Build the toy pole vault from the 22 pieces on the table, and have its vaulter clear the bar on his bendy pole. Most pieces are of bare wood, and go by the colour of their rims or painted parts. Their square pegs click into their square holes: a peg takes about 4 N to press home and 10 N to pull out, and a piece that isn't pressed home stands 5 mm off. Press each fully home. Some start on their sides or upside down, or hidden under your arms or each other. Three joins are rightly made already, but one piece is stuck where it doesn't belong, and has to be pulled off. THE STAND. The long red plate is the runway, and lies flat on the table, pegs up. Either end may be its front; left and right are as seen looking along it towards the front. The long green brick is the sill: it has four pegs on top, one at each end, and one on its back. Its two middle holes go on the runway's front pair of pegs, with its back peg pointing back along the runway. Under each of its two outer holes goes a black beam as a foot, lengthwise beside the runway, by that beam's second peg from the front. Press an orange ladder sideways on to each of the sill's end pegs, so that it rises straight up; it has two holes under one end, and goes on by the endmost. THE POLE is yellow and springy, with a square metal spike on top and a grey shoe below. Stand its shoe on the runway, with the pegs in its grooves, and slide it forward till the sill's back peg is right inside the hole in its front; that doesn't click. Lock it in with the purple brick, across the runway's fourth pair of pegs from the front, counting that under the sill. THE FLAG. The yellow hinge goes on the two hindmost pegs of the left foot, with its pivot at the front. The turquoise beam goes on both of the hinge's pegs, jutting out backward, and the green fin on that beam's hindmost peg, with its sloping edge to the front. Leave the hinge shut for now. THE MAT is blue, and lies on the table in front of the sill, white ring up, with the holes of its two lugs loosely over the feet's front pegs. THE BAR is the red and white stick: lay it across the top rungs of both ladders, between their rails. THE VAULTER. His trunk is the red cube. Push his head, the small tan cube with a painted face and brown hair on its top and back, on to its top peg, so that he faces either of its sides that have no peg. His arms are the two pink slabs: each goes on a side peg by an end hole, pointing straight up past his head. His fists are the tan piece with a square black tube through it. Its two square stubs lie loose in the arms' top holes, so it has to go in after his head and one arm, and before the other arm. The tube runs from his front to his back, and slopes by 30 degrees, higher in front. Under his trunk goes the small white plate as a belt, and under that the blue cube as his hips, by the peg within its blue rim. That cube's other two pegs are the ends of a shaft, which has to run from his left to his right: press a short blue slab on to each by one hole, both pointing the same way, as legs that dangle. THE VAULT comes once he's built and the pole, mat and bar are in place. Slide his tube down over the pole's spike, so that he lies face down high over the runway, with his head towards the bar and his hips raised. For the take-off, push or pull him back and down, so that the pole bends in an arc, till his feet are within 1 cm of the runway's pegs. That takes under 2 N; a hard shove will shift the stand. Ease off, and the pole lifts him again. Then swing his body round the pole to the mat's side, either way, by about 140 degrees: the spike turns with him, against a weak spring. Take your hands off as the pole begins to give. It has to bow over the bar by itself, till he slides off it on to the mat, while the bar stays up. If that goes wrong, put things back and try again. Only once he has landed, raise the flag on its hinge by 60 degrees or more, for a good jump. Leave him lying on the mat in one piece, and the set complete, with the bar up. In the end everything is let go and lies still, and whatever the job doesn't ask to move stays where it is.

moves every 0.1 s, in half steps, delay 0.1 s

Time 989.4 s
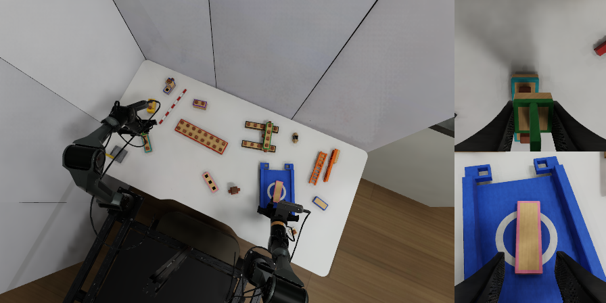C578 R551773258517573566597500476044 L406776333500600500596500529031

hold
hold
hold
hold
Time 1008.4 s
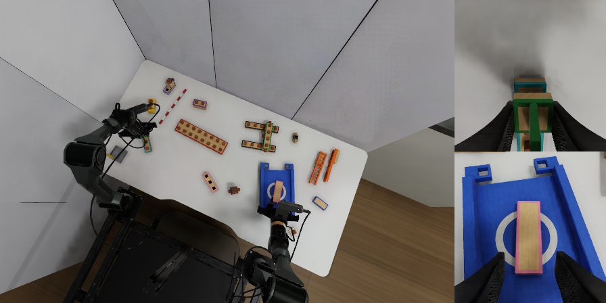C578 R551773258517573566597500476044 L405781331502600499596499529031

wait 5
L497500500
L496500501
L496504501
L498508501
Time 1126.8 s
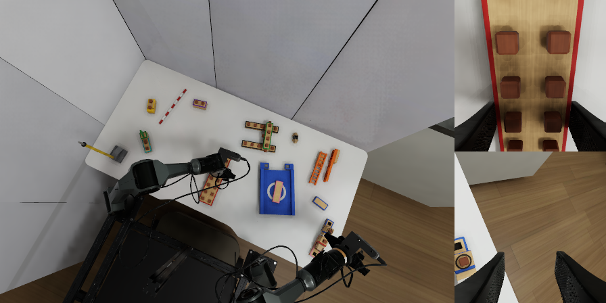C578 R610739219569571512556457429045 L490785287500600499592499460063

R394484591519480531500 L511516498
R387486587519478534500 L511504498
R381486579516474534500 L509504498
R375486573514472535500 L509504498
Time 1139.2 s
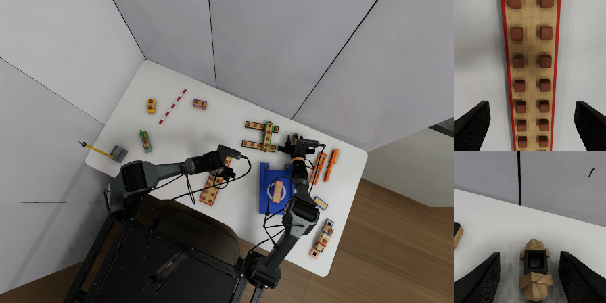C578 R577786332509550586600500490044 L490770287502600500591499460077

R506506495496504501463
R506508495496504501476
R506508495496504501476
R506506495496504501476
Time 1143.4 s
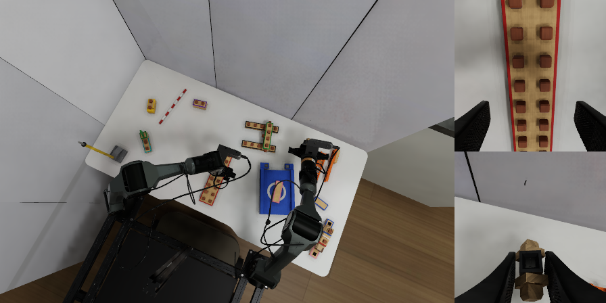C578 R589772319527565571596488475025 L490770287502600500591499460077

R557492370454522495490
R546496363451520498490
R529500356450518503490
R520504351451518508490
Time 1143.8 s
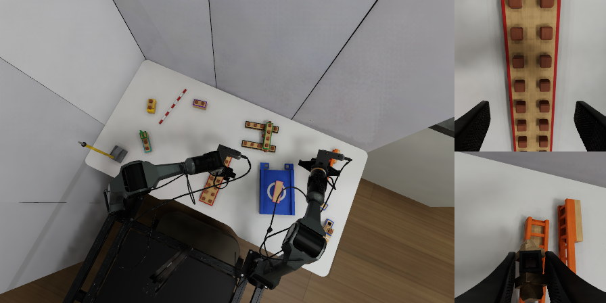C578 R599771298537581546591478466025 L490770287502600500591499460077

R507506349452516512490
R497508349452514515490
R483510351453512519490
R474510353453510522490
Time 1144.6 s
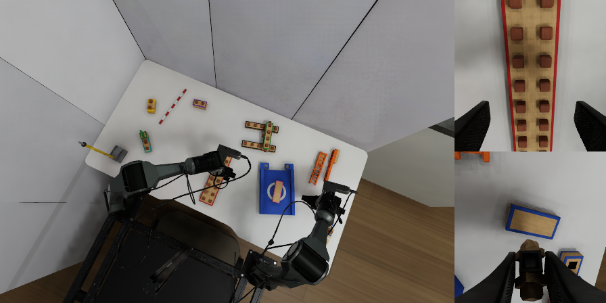C578 R594773249518598490591479463025 L490770287502600500591499460077

R432512363456510541490
R428512367456510543490
R432522384460508540490
R439534399463508537490
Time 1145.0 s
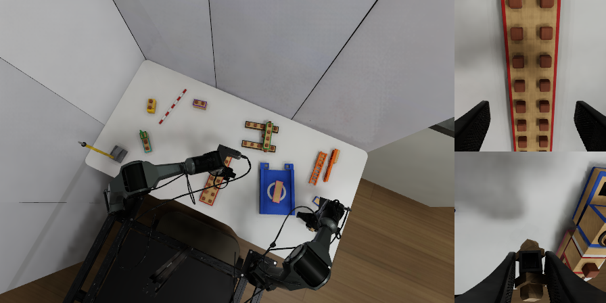C578 R584774228496594466592490461025 L490770287502600500591499460077

R458542433475504527490
R475542461485502516490
R489538481494500508490
R497538490
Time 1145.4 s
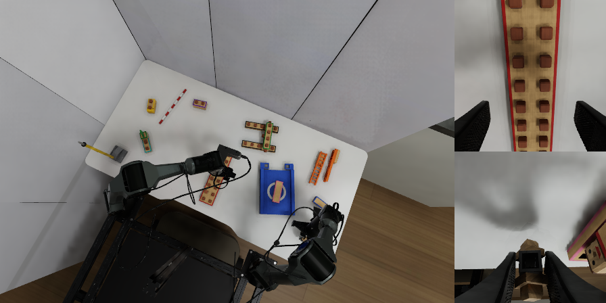C578 R577779218482587454591497459025 L490770287502600500591499460077

R500528494
R500518494
R500510494
R499508493
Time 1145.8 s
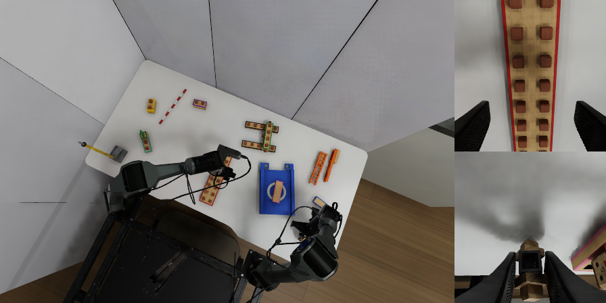C578 R577782218481587454591498459025 L490770287502600500591499460077

R499508493
R499508493
R500508494
R500508494
R500506494
R500506494
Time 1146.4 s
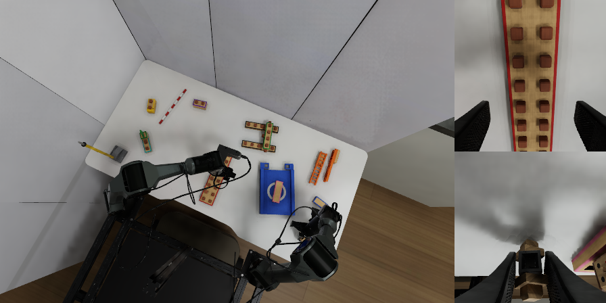C578 R577782218481587454591499459025 L490770287502600500591499460077

R502506496
R502506496
R502506496
R502504496
R502504496
R502504496
R502504496
R502504496
R502504496
R500502497
R500502497
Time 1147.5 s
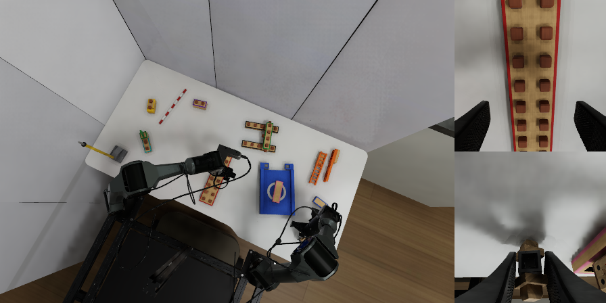C578 R577783218481587454591498459024 L490770287502600500591499460077

hold
hold
hold
R499502498
R500504500
hold
R500504500
R500504500
R500504500
R500504500
R500504500
R500504500
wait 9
R499502498
R499502498500500500522
R500502500500500500522
R499500498500500500517
R499496498
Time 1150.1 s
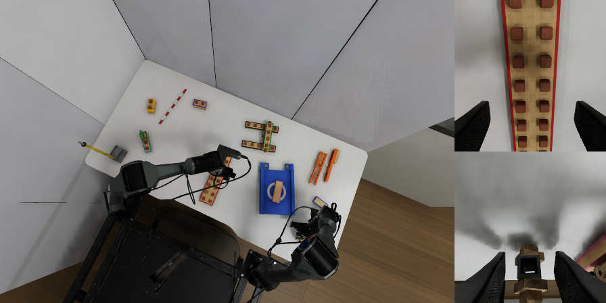C578 R577784217481587454591498459044 L490770287502600500591499460077

R500494500
R501494502
R501494502
R500494500
R501494502
R501494502
R500494500
R501494502
R500494500
R500494500
R501494502
R501494502
R502494499
R501494502
R501494502
R501492502
R500494500
R500494500
R501494502
R501492502
R500492500
R501494502
R500494500
R501492502
R501492502
R501494502
R501494502
R501492502
R505478509
R507462518
R519436537503504497500
R530416553508506493500
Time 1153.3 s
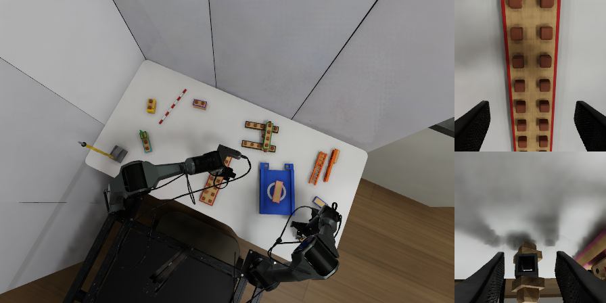C578 R578783218481586453591498459045 L490770287502600500591499460077

R533422548516532488500
R534434534519554486500
R529450512519574489500
R526460499516582491500
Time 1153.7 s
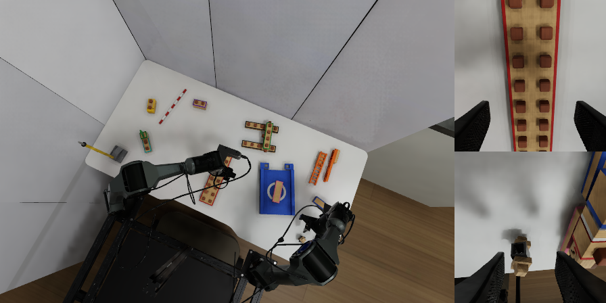C578 R584774224479591463582496443045 L490770287502600500591499460077

R521466490513584494500
R518468487512584495500
R514472485510584499507
R513472484511582501507
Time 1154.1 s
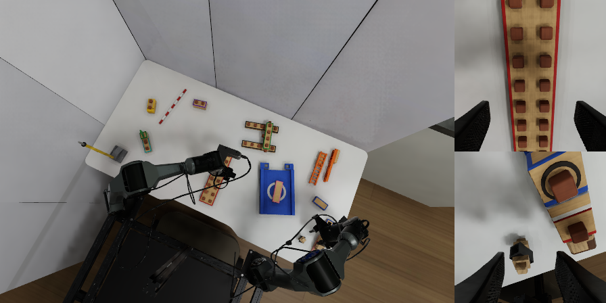C578 R588772222469593481546497411047 L490770287502600500591499460077

R508476482508582503505
R504478483508582506500
R491484484506582513500
R478490484506580519500
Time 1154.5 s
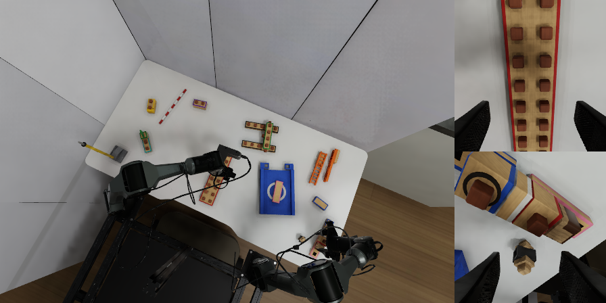C578 R591771218463593500501500400053 L490770287502600500591499460077

R455502494505560525500
R437512504504540529500
R453508509504520520500
R475500511503510510500
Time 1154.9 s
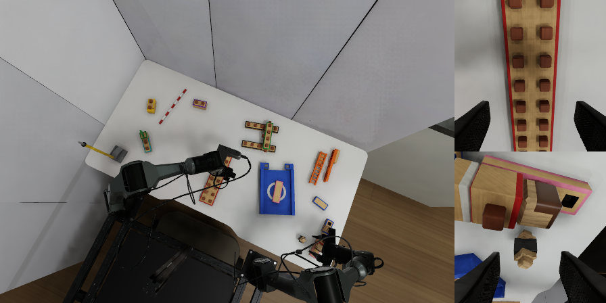C578 R586773216454588513469498405053 L490770287502600500591499460077

R494492508503506503500
R498492507
R499492508
R499490508
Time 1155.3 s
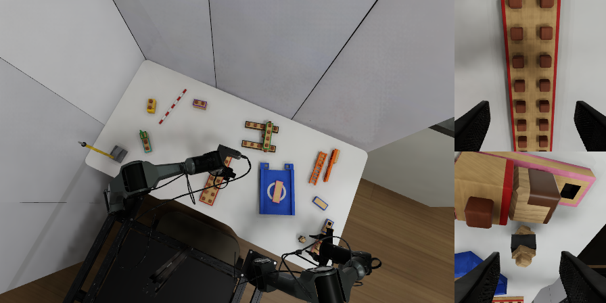C578 R584774216452586515467497406053 L490770287502600500591499460077

R498490507
R498492507
R499492508
R499490508
R501490507
R501490507
R499490508
R499490508
R501492507
R501490507
R501490507
R499492508
R499490508
R501490507
R501492507
R501490507
R501490507
R499492508
R499490508
R492502512
R485512516
R482518518504504502500
R484516519
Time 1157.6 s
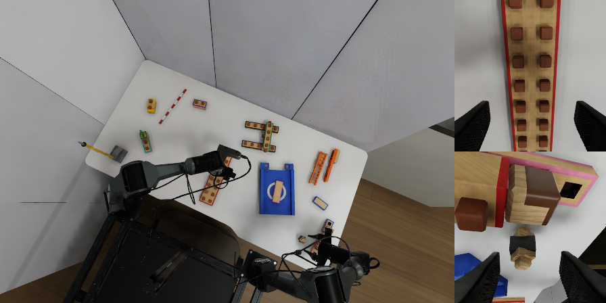C578 R582776217452586515465497406053 L490770287502600500591499460077

R489510518
R492508515
R493508514
R490508513
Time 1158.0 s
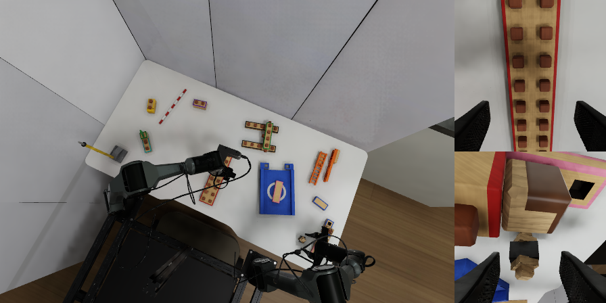C578 R581779218451586516464497407053 L490770287502600500591499460077

R490508513
R492506512
R495502512
R496498511
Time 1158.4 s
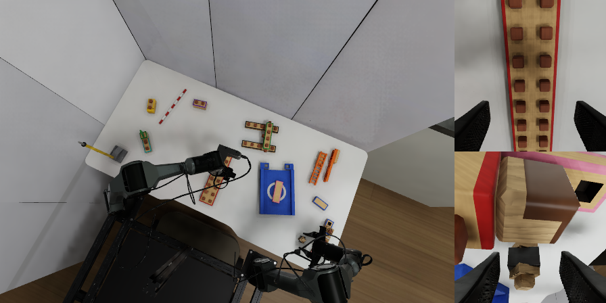C578 R579781218451586516463497407053 L490770287502600500591499460077

R498494510504498499460
R498492510504498499460
R499492511503498500462
R499492511503498500472
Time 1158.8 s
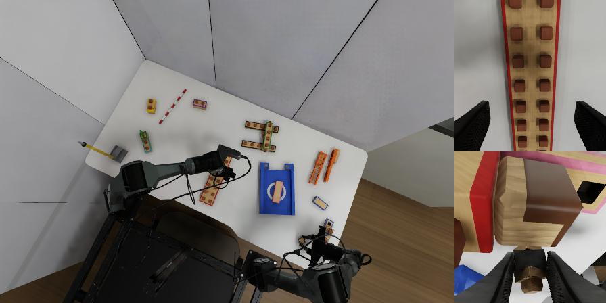C578 R579782218451586516463497407029 L490770287502600500591499460077

R499492511503498500472
R498492510504498499472
R499492508
R499492508
R499492508
R499492508
R499492508
R499494508
R500494506
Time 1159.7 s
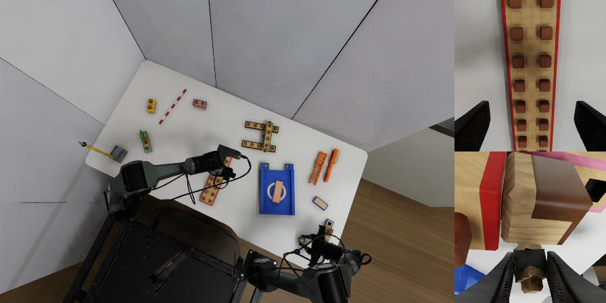C578 R579781219451586517464498407028 L490770287502600500591499460077

R500494500
R502496499
R502496499
R500496497
R500496497
R499496498
R500496500
R500496500
R500496497
R500496497
R500496497
R500496500
R500496500
R499496498
R500496497
R499496498
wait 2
R499482498
R499466498
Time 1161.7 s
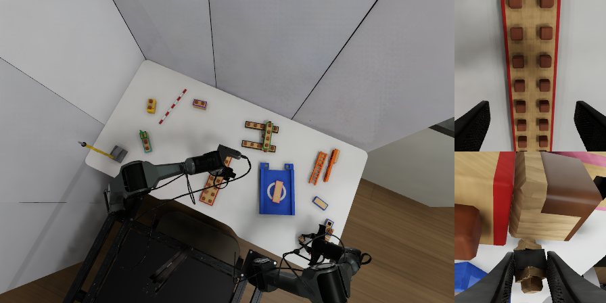C578 R579781220452586517464499407028 L490770287502600500591499460077

R506448498497504497490
R516440494498508494490
R534430478495532488490
R544426459495554485490
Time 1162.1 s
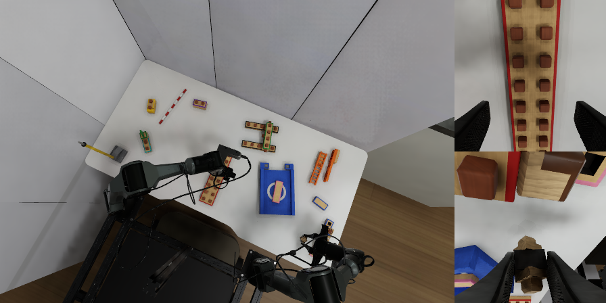C578 R580773220455587519461500408028 L490770287502600500591499460077

R544434444495574488490
R540444439496582493490
R532458439500586497490
R524466439501586502490
